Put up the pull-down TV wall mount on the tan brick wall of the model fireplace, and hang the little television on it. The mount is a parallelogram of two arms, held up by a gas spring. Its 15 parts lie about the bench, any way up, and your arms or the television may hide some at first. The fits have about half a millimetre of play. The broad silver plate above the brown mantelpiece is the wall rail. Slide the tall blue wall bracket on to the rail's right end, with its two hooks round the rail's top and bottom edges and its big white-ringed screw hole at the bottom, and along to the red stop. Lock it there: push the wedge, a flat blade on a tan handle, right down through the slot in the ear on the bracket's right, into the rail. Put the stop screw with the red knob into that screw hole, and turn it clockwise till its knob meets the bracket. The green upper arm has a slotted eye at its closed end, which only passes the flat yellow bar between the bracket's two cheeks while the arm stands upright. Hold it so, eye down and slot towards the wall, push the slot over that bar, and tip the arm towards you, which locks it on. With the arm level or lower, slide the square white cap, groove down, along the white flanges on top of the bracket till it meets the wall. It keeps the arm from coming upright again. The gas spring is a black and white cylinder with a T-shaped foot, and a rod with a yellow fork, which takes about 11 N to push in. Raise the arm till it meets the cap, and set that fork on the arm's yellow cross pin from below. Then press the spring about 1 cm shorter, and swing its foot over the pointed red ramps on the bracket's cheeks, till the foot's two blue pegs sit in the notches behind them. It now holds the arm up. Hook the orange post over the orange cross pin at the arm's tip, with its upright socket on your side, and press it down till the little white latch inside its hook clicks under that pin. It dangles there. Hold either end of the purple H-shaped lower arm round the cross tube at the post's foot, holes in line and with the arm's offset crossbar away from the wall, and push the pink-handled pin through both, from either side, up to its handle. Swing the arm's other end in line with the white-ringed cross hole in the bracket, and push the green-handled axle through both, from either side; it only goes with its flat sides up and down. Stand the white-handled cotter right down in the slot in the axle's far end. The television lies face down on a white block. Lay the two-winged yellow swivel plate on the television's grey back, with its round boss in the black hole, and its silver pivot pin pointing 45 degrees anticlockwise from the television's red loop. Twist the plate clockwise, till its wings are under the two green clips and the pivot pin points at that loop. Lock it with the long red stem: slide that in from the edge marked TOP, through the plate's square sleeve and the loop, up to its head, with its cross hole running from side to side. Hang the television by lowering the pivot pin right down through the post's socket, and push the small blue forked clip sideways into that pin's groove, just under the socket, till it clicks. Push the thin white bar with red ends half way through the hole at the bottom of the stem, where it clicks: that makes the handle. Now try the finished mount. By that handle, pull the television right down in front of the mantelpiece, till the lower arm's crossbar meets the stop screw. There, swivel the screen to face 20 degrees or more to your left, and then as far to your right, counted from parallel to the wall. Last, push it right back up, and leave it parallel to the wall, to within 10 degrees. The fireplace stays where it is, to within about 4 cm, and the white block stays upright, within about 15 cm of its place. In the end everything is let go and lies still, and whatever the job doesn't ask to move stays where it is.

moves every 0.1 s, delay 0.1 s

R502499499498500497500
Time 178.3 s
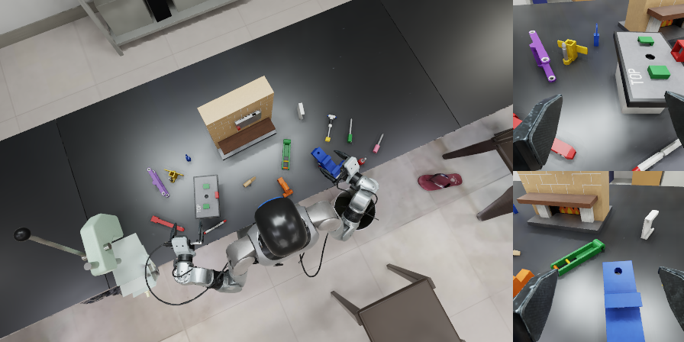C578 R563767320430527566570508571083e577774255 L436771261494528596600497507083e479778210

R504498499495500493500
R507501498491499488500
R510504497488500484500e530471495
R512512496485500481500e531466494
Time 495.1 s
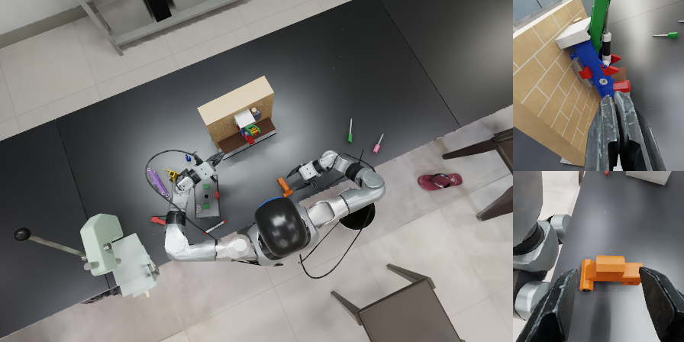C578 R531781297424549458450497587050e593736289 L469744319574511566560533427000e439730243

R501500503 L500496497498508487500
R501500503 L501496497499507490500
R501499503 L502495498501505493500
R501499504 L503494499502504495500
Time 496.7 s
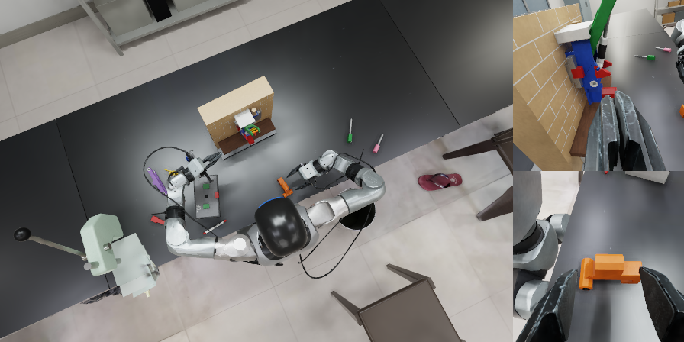C578 R531781298424550458451497587050e593736289 L467745319580504560558519421000e439732247

L506495498504502500500
L505495498504502500500
L506495498504502500500
L506495498503502500500
L505495498503502500500
L505496498503502500500
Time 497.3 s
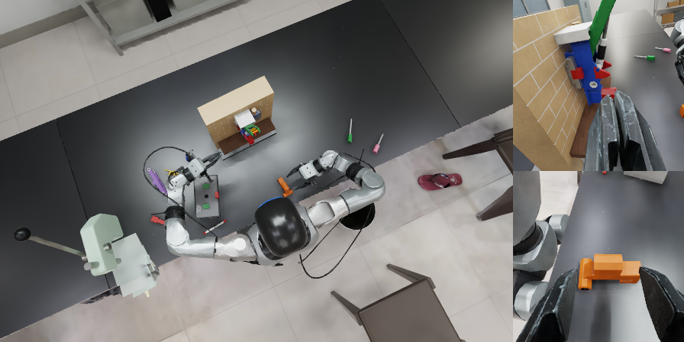C578 R531781298423549459451497587050e593736289 L467745319580504560558519421000e439732247

L505495498504502500500
L505494499504502500500
L505495499504502500500
L505495498504502500500
L506495498504502500500
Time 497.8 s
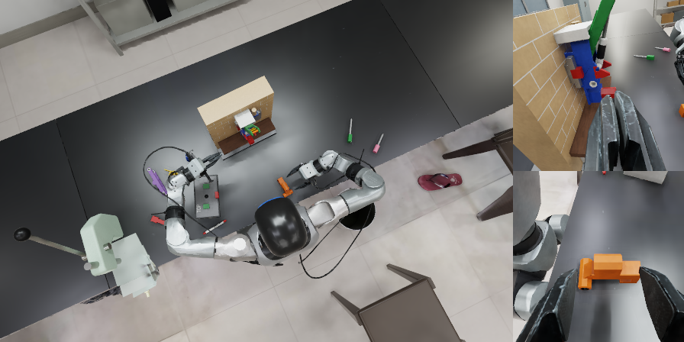C578 R531781298423549459451498587050e593736289 L467745319580504560558519421000e439732247

L506495498504502499500
L506495498503502500500
R497503499 L505495498503502500500
R495506497 L506495498503502500500
R493508496 L505495498504502500500
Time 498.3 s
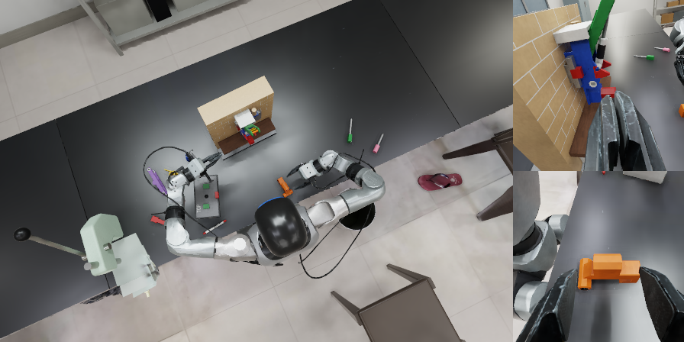C578 R531781298423549459452497588050e593736289 L467745319580504560558519421000e439732247

R494509495 L505494499504501500500
R495507496 L505494499504501500500
R496507496 L506495499504502500500
R495506495 L506495498504502500500
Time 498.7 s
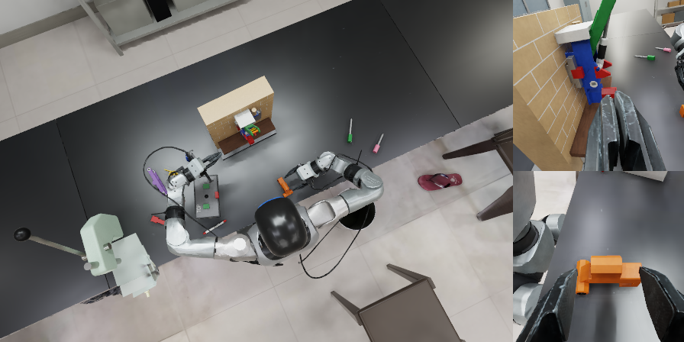C578 R529784298423549459452498588050e592739289 L467745319580504560558519421000e439732247

R495506495 L506495498504502500500
R495506495 L505495498504502500500
R495505496 L505495498503502500500
R496505496 L505495498503502500500
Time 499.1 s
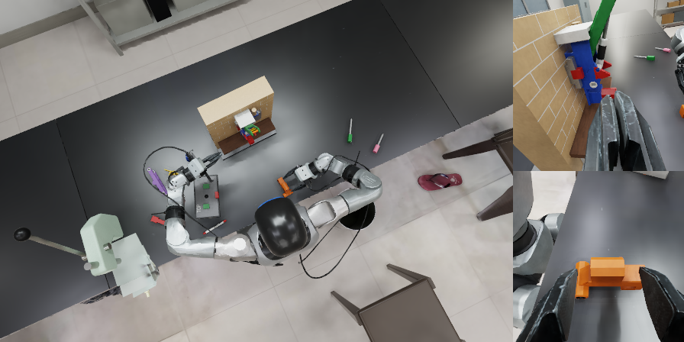C578 R528785297423550459452498588050e592740289 L467745319580504560558519421000e439732247

R497504496 L505496498503502500500
R497504496 L505495498504502500500
R496504496 L505495498504502500500
R495504496 L505495498504501500500
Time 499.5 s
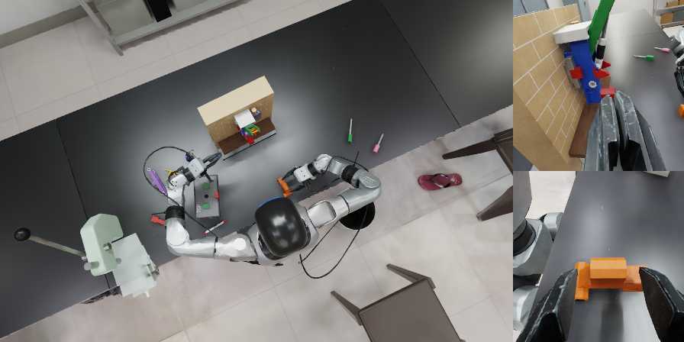C578 R527787296423550459452498588050e592742289 L468745319580504559558519421000e439732247

R495505496 L505495499504501500500
R495505496 L505495499504502500500
R496505495 L506496498503502500500
R496505496 L506496498503502500500
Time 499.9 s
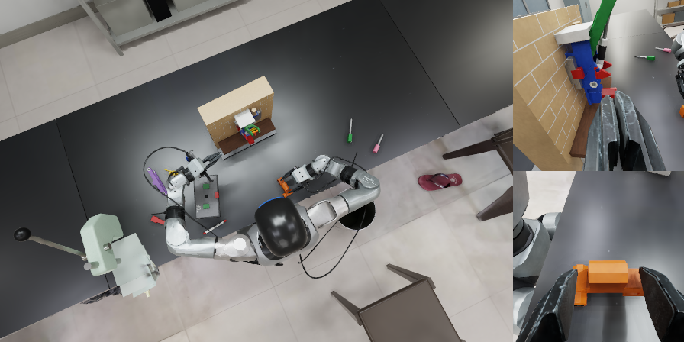C578 R526788296423550459452498588050e592744289 L467745319580504560558519421000e439732247

R496503496 L505495498503502500500
R497502497499499501468 L505496498504502500500
R498501497499499500468 L505495498504502500500
R499500497500499500481 L505495499504502500500
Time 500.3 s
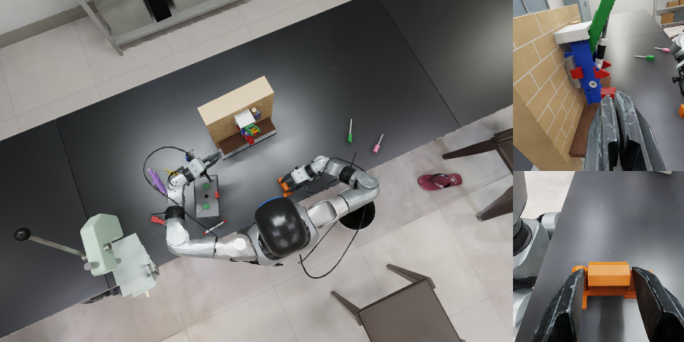C578 R525789295423549459452498588030e591745289 L467745319580504560558519421000e439732247

R499500497500499500490 L505495499503502500500
R499500497500499500490 L505495499504502500500
R499500497500499501490 L506495498504502500500
R499500497 L505494498504501500500
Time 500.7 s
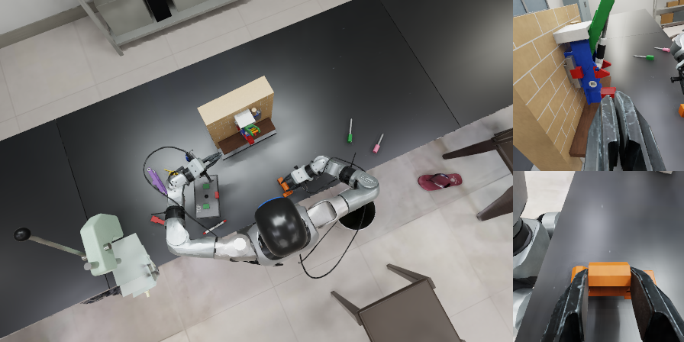C578 R525789295424550459452498588030e591745289 L467745319580504560558519421000e439732247

R499500497 L506495498503501500500
R499500498 L506495498503502500500
R499500498 L506496498503502500500
R499501498 L506495498504502500500
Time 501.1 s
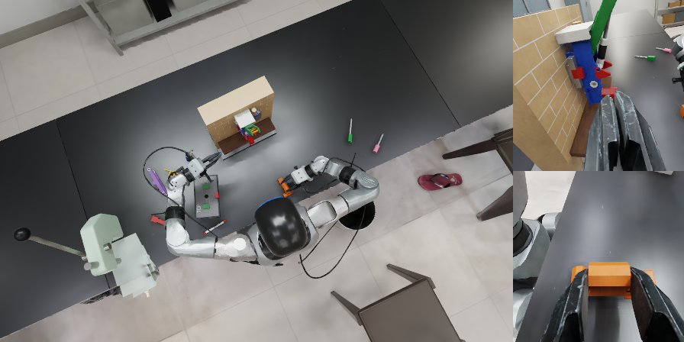C578 R525789295423549459452498588030e591745289 L467745319580504560559519421000e439732247

R499500498 L506495498504502500500
R499500498 L506495499504502500500
L506495499504502500500
L506496498504502500500
L505495498504502500500
L505495498503502500500
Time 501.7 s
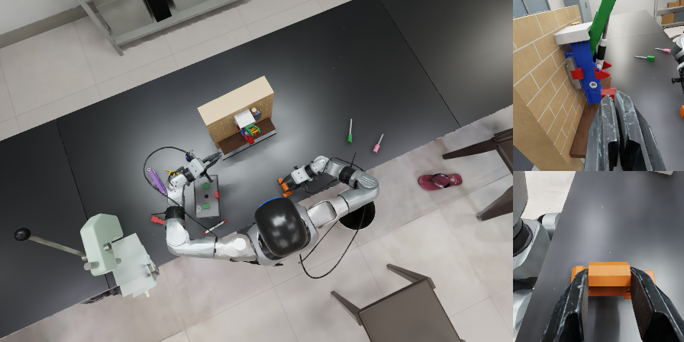C578 R525789295423549459452498588030e591745289 L467745319580504560558519421000e439732247

L505496499503502500500
L505496499503502500500
L505495499504502500500
L506495498504502500500
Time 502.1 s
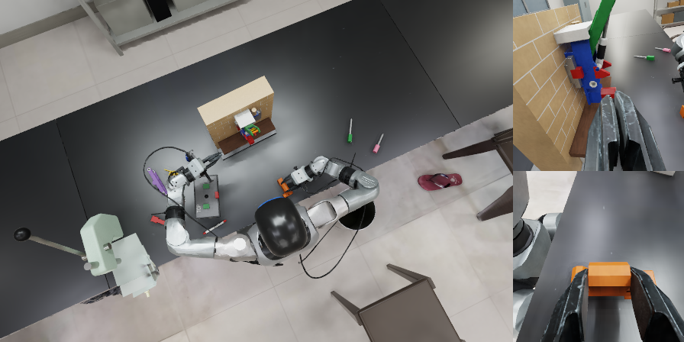C578 R525789295423549458451498587030e591745289 L467745319580504560558519421000e439732247

L506494498504502500500
L506495498504502500500
L505495498504502500500
L505495499504502500500
L505495498503502500500
L505495498503502500500
L505495498503502500500
L506495499504502500500
L506495499504501500500
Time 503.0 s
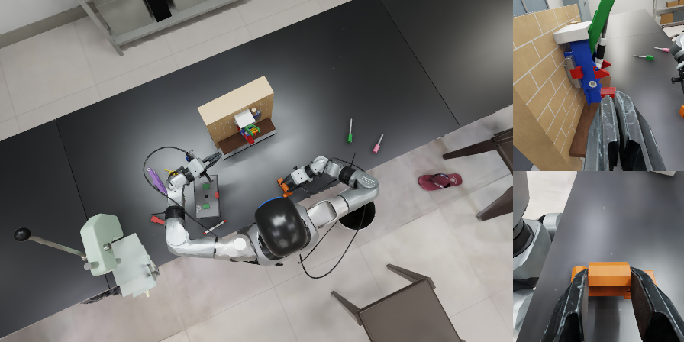C578 R525789295423549458451498587030e591745289 L467745319580504560558519421000e439732247

L505494499504501500500
L506495498504502500500
L506495498504502500500
L506495498504502500500
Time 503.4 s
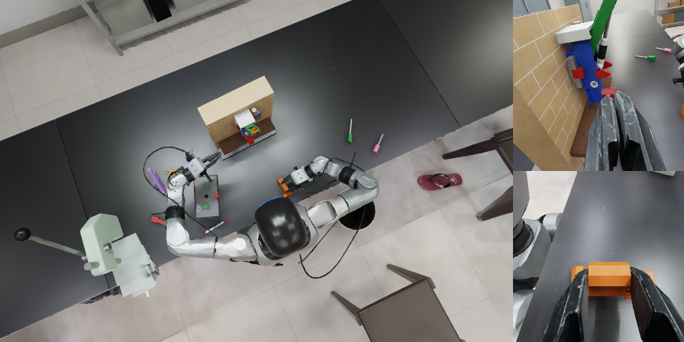C578 R525789295423549458451498587030e591744289 L467745319580504560559519421000e439732247

R500491500 L499486493507505501500
R500483500 L491477489511507502500
R499472501501500501490 L493461489518510503500
R497467502502500502490 L499448492523512505500
R493457504507499505490 L519451500525513505540
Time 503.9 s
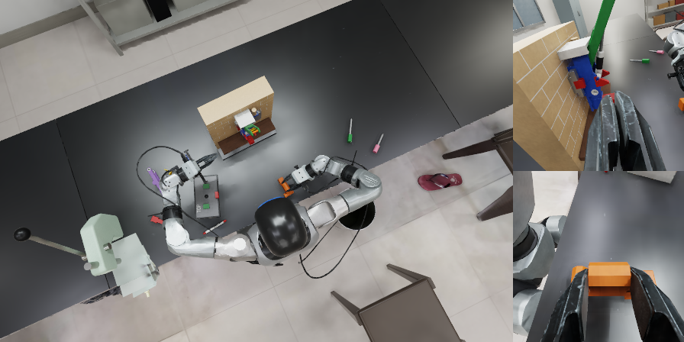C578 R525783295424551458450497587030e592738290 L465737317585500553551529419000e440732248

R490448507511499508490 L533459507524512505540
R486439510517498512490 L539472509520510504540
R483433512519497514490 L536480510517508504540
R480429513522496517490 L530487508513506503539
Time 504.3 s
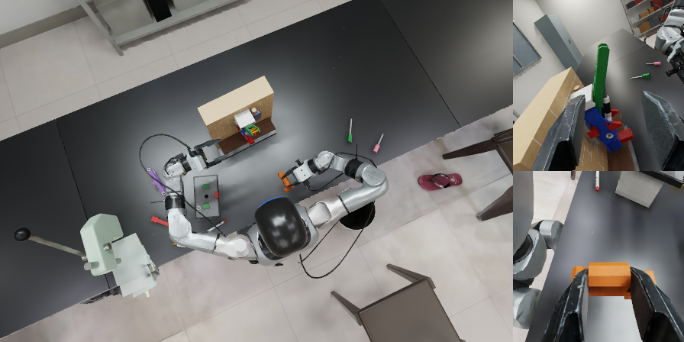C578 R524767297423554465449482584030e589720289 L474725320591493541539549422051e441731256

R480428515523498520490e485465481 L525490506511504502524
R483434518524501520490e504489478 L518492503508503502508
R486442519523502517490 L514493501507503501500
R488453520522503515490 L509494499505502501500
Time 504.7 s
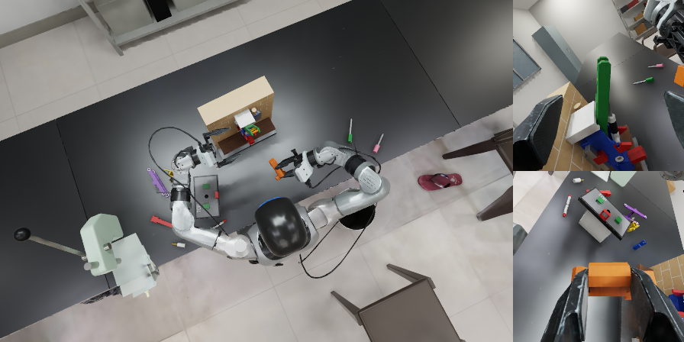C578 R516742301414545475452445568030e582705284 L481723323593492537535556424082e443731261

R487456523524503516490 L506494497505502501500
R485458523527502518490e512516506 L506495496504502501500
R485463522528502518490e513522511 L506495496504502500500
R485472523528505517490 L506496496504502500500
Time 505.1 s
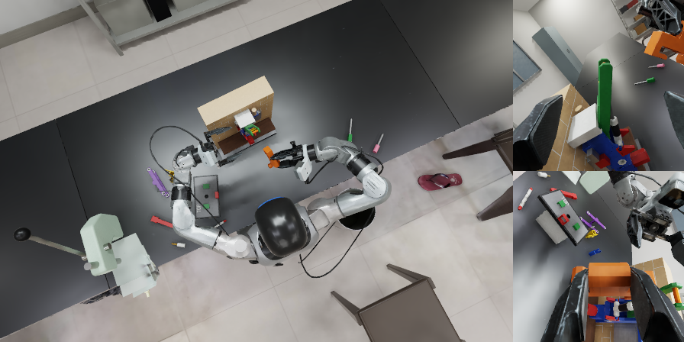C578 R511728306406531486466420549030e585708284 L482722324593492537535556425082e444731261

R486480525527506516490 L505496496504502501500
R486486522526505516490e505527520 L505496496504502501500
R487489522524505516490 L505496496504502501500
R490497519520506513490 L505495496504502500500
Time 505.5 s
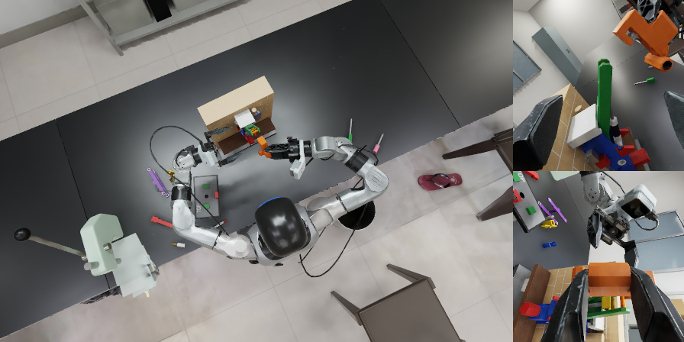C578 R505721312401513496486404522030e587718290 L482723324593492537534556425082e444731261

R492506518516506510490 L505495496504502500500
R494506515513504508490 L505495496504502500500
R494506514510503507490 L505496496504502500500
R496503514506503504490 L505496496504502500500
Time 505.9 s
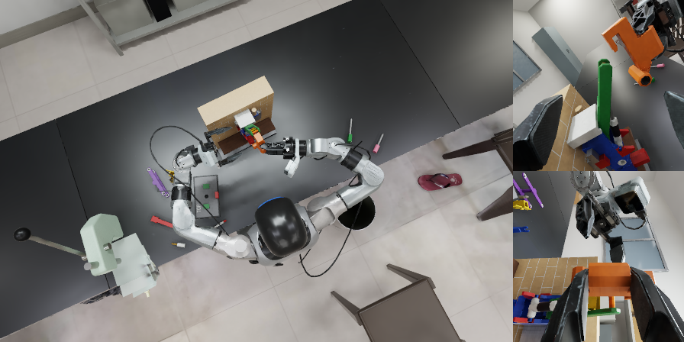C578 R501723316400502499498400506030e587725295 L482722324593492536534557425082e444731261

R498498515504504502490 L505496497503502501500
R500496511502503501490 L504497497
R501497508 L504498497
R501497506 L504498498
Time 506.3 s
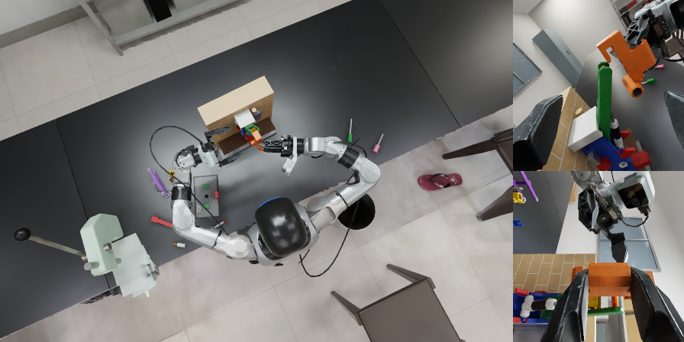C578 R500724318400499500501400502030e586728298 L483722323593492536534558426082e444731261

R501496506 L504498498
R501496506 L503498498
R502496506 L503498497
R501496505 L504498497
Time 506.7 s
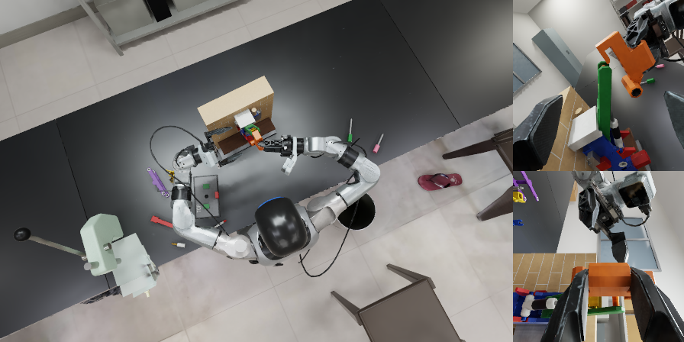C578 R500725318400500501500400502030e586728298 L482722323593492536534558426082e444731261

R501496505 L504498497
R501496504 L504498498
R501497504 L503498498
R501496504 L503497498
R501496504 L503498498
R502496504 L503498498
R502496504 L503498498
R501496504 L504498498
